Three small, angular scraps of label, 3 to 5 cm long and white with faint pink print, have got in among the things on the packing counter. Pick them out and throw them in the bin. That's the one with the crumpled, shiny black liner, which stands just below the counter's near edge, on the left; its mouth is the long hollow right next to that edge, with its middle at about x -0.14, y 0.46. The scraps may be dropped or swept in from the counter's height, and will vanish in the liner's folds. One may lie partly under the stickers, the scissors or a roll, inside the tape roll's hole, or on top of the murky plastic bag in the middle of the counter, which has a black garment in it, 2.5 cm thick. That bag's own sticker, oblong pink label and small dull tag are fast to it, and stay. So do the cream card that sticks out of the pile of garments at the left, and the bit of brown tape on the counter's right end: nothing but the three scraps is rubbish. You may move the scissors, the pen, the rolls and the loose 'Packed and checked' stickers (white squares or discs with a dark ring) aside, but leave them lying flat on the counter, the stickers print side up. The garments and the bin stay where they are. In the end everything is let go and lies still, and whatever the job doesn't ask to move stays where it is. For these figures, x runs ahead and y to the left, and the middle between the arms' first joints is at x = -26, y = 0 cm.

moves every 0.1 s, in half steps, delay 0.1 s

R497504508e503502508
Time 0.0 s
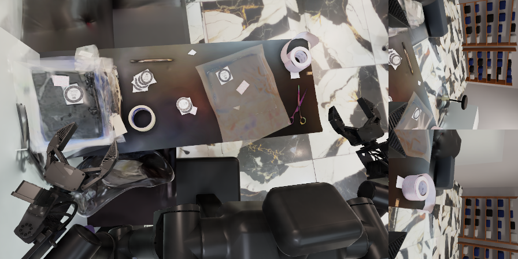C583 R644679294472527592596499529103e641699165 L455649266540528587591497460103e459689175

R488512529498496504500e514510531
R474526556495488508500e527518564
R460536581491484509500e537520593
R442546598487480507500e543516616
R436548605484478499500e546506628
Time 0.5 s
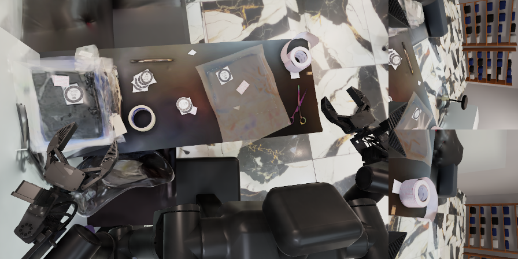C583 R639686306464530588593505536103e646701178 L455649266540528587591497460103e459689175

R434554603481478492500e546494632
R442554596479480486500e544482628
R458554581477486480500e539472615
R479546565480490478500e535468595
R494534548485494481500e527470570
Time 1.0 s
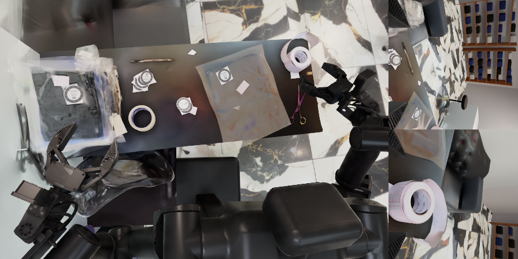C583 R627701328457550575588504548103e656699206 L455649266540528587591497460103e459689175

R502520530493498487500e517480541
R501508514496498494500e507492519
R500502504
hold
hold
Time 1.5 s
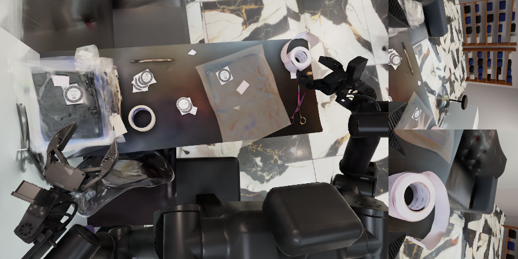C583 R627705333459557571587500550103e659695215 L455649266540528587591497460103e459689175

hold
R492518521e489504511
R471550562e471506534
R457560569e467506540
R469536536e480504523
R491506511
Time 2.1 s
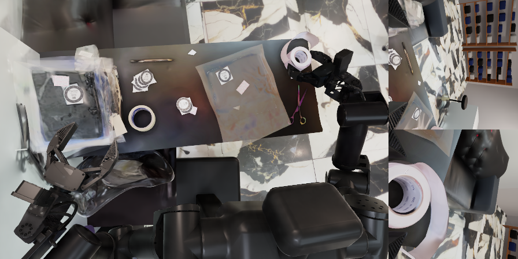C583 R622713342459558571587500550103e655696220 L455649266540528587591497460103e459689175

R500496502
R500498502
hold
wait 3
R500500500500500500469
R500500500500500500469
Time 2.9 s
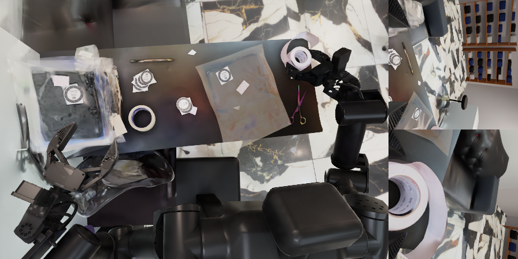C583 R621713343459558571587500550101e654696221 L455649266540528587591497460103e459689175

R500500500500500500473
R500500500500500500485
R500500500500500500485
R500500500500500500485
R499484510
R499468518
R499470516
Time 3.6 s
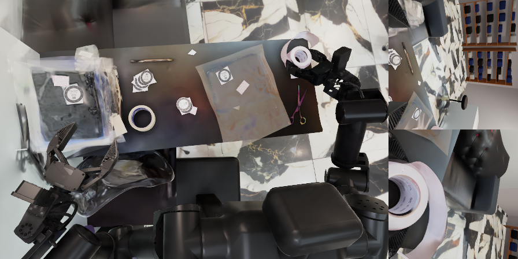C583 R621712344459558570587500550088e654695222 L455649266540528587591497460103e459689175

R499484508
hold
hold
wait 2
R501504512e496500506
R499514540e486496525
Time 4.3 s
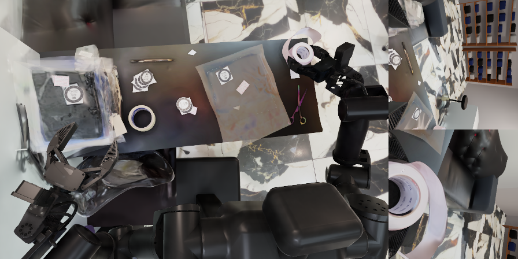C583 R621710346459558571587500550088e654694225 L455649266540528587591497460103e459689175

R495522562e479490540
R492518552e483490537
R494506526e491494517
R497498508
hold
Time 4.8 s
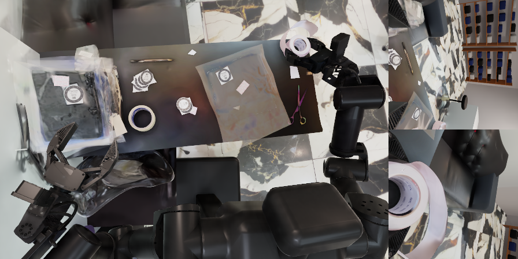C583 R621713355459558571587500550088e651693231 L455649266540528587591497460103e459689175

hold
hold
R500498500500500500516
R500498498500500500516
R514472477500500500514
R526448456500500500507
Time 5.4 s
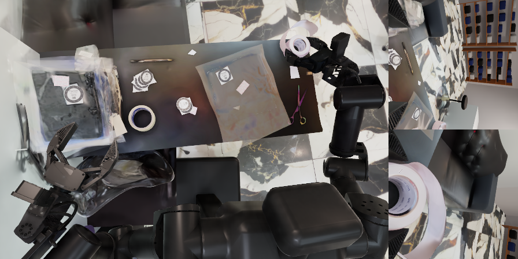C583 R621711354459558570586501550101e653692230 L455649266540528587591497460103e459689175

R536434451
R532438448
R532438448
R532436448
R522462470
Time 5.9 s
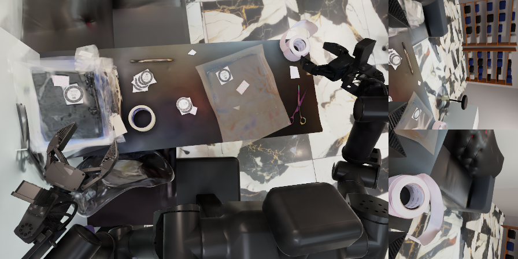C583 R628696342459558570586500550103e659690227 L455649266540528587591497460103e459689175

R511488489
R500506496
R500504496
R500504498
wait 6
R525466482
R549432464
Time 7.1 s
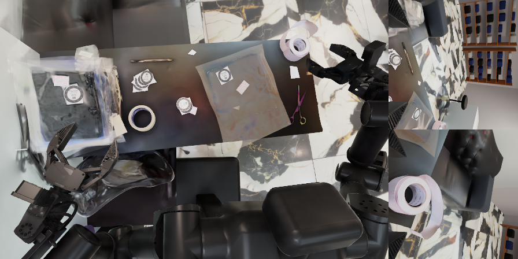C583 R630692338458558569586502551103e663687225 L455649266540528587591497460103e459689175

R569408461
R567408459
R567410459
R567408459
R542442477
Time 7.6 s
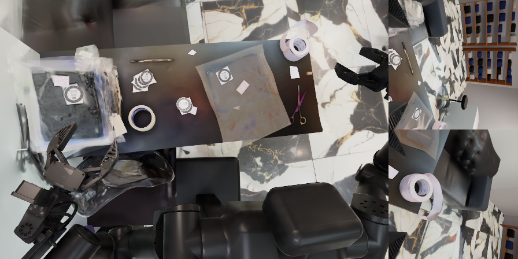C583 R645673328458558570586501551103e673679223 L455649266540528587591497460103e459689175

R518476495
hold
hold
L500500502e496496500
L497498510498502506500e486486497
L492494519495504512500e470470494
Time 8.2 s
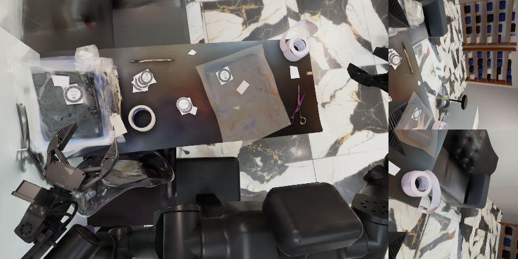C583 R649668326459558571587500550103e676675223 L455649267540528587591497459103e458688175

L492492531493506515500e454452492
L495492544489508517500e444436494
L497494558486512521500e436420499
L507494571486514523500e433408509
L518500584484516523500e432396519
